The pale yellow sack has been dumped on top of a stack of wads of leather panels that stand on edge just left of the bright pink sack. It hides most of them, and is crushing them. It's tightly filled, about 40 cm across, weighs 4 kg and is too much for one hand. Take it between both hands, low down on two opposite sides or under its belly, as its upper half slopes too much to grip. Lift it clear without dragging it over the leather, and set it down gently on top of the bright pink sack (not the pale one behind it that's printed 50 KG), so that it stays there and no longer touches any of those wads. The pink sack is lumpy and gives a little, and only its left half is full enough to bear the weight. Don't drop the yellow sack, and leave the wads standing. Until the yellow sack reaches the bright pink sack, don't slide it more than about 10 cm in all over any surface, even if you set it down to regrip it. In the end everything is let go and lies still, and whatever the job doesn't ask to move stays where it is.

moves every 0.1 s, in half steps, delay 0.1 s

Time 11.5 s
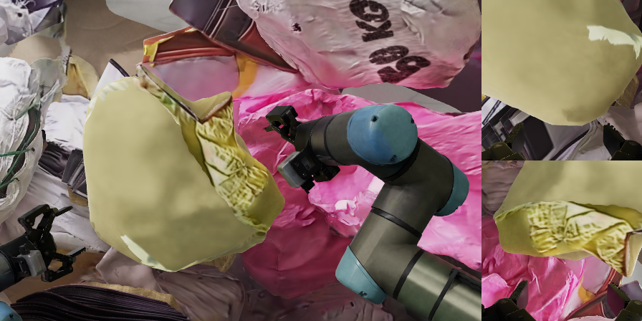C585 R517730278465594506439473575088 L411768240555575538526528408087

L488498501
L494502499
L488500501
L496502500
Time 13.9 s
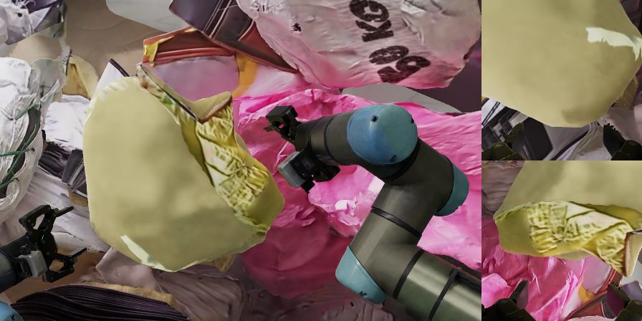C585 R517730278465594506439473575088 L411768240554575538526528408087

L496502500
L490502502
L496500500
L490500502
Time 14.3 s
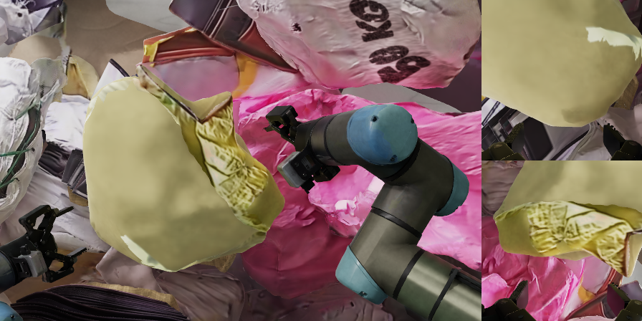C585 R517730278465594506439473575088 L411768240554575538526528408087

L496500500
L487500503
L490500502
L496502500
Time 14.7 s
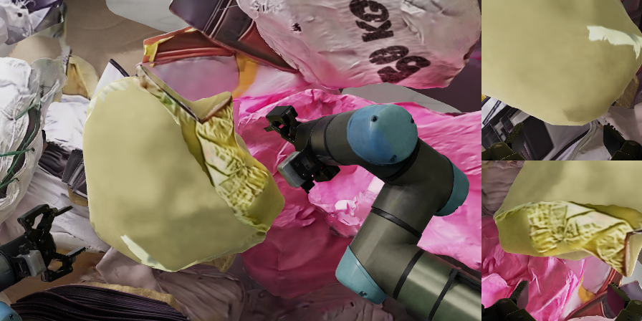C585 R517730278465594506439473575088 L411768240554575538526528408087

L488500501
L496502500
L490502502
L496502500
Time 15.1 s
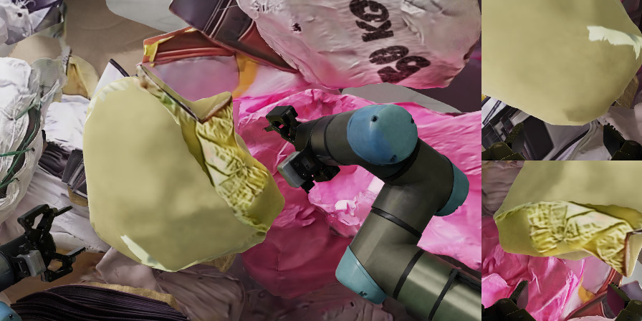C585 R517730278465594506439473575088 L411768240554575538526528408087

L490502502
L496502500
L490500502
L496500500
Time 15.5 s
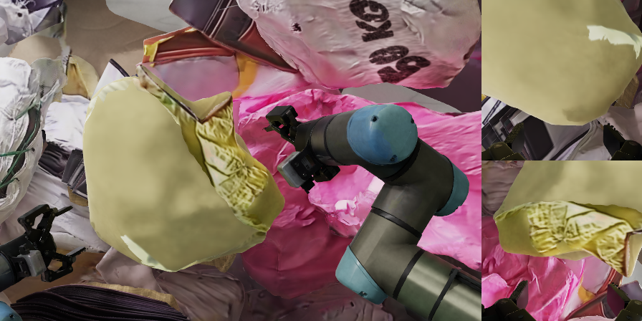C585 R517730278465594506439473575088 L411768240554575538526528408087

L490500502
L496502500
L488500501
L494502499
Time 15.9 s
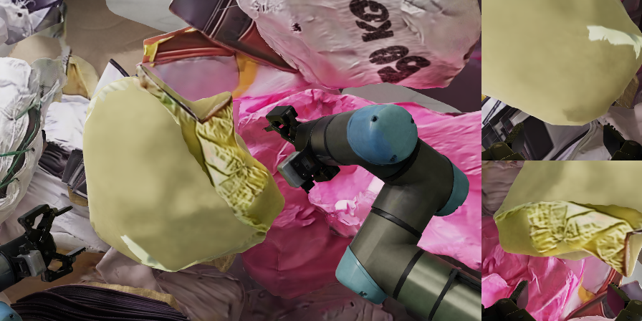C585 R517730278465594506439473575088 L411768240554575538526528408087

L490500502
L496502500
L490500502
L496500500
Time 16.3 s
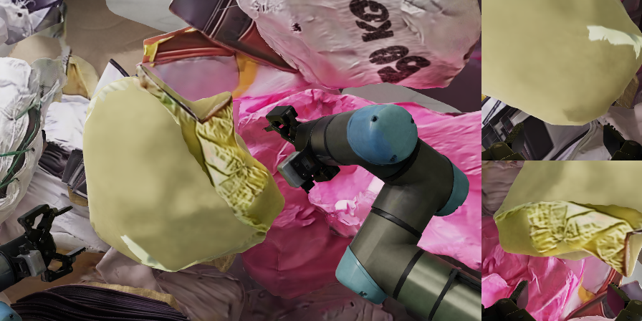C585 R517730278465594506439473575088 L411768240554575538526528408087

L490500502
L496502500
L490500502
L496502500
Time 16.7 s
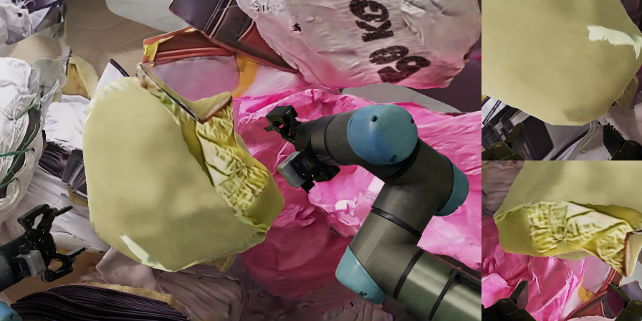C585 R517730278465594506439473575088 L411768240554575538526528408087

L490500502
L496502500
L490500502
L494502499
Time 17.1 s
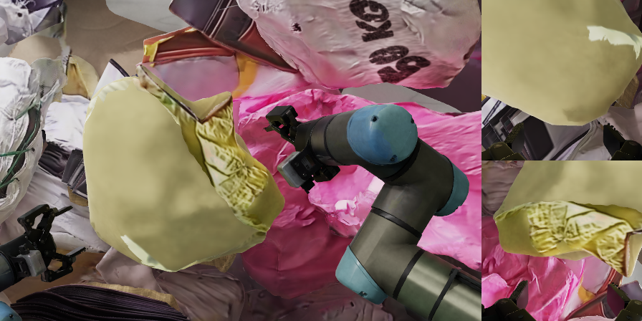C585 R517730278465594506439473575088 L411768240554575538526528408087

L488502501
L496502500
L488500501
L498502504
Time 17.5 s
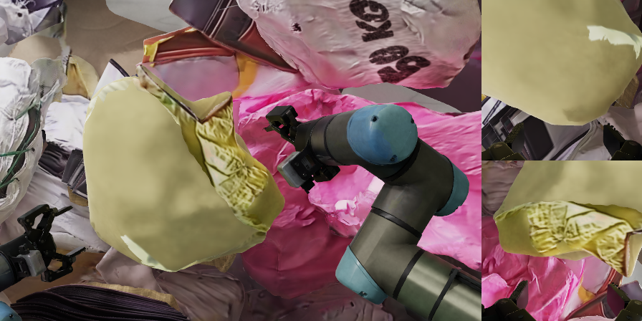C585 R517730278465594506439473575088 L411768240554575538526528408087

L495500511
L503502513
L499502515
L500500500
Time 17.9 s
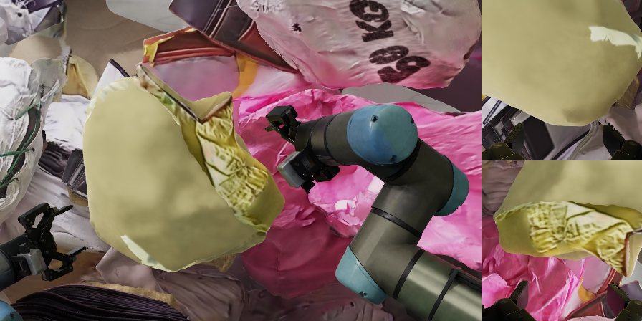C585 R517730278465594506439473575088 L411768240554575538527528408087

L500500500
L507498486
L503498490
L504498493
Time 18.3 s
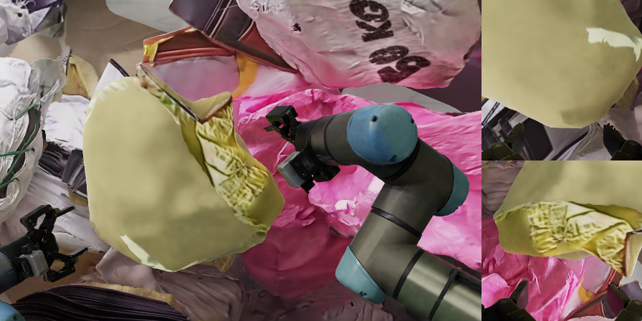C585 R517730278465594506439473575088 L412768239554575538527528408087

hold
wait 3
R501512503498498504500 L497502496499498502500
R500522504496496509500 L496504494499494506500
R499532506495496511500 L496506494498492508500
